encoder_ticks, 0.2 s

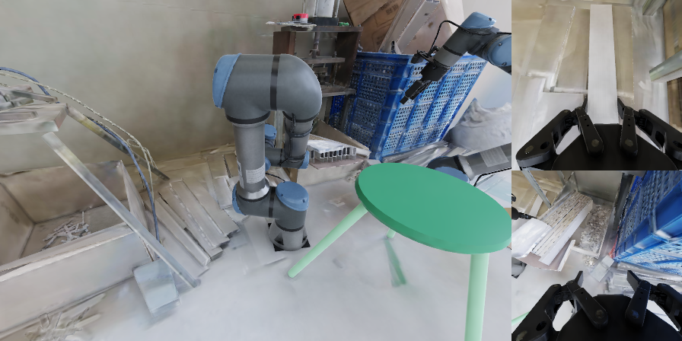R joints -45 -44 -109 -95 82 13, 284 -268 432, 37 17 -91, 49 -87 4, 87. L joints 71 -101 154 -166 -75 -32, 388 384 64, 43 11 -90, 25 -97 0, 59. Camera -537 519 667, 83 -12 -54, -15 -99 0
1532,1552,810,969,2982,2192,87,2853,901,3805,158,1192,1685,59

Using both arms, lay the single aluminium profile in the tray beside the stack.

1584,1555,814,953,2973,2224,87,2855,866,3797,199,1192,1687,19
